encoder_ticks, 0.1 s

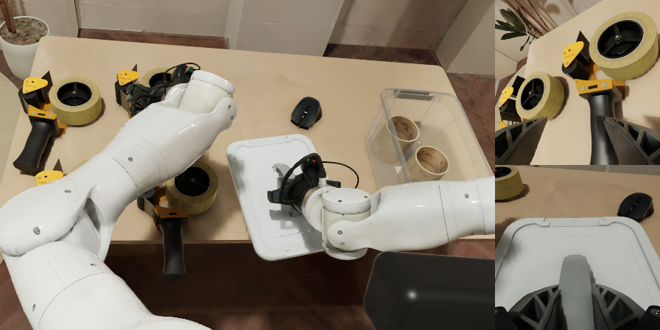R joints -2 -63 -34 -107 113 -12 -56, 483 -15 92, 74 18 -65, 25 -97 2, 24. L joints 34 -54 -26 -79 -90 54 69, 601 298 133, 56 45 -70, 4 -85 -52, 52. Camera -33 203 853, 57 -14 -81, 0 -99 17
2020,1336,1664,826,3337,1907,1411,24,2433,1434,1747,1154,1027,2664,2838,52

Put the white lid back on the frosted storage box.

2102,1408,1689,757,3384,1960,1408,0,2433,1434,1747,1154,1027,2664,2838,53
